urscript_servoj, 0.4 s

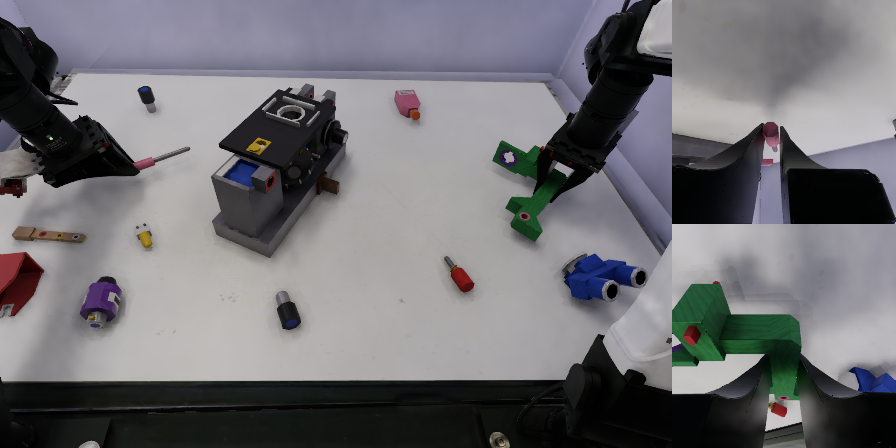R joints -16 114 87 -57 2 30, 356 -397 47, 9 -6 -99, -72 -69 -2, 24. L joints 8 113 78 -47 12 -114, 413 299 40, 18 -18 -97, 85 53 6, 15. Camera -85 -25 483, 64 -4 -76, -3 -100 3
servoj([-0.2834, 1.9967, 1.5124, -0.9887, 0.0296, 0.5211]) # right
rq_move(188) # right
servoj([0.1403, 1.9670, 1.3613, -0.8120, 0.2092, -1.9910]) # left
rq_move(214) # left

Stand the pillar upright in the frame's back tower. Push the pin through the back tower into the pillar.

servoj([-0.2140, 1.9249, 1.5626, -0.8642, -0.0802, 0.4298]) # right
rq_move(255) # right
servoj([0.0965, 2.0089, 1.4098, -0.5998, 0.2987, -1.8626]) # left
rq_move(255) # left
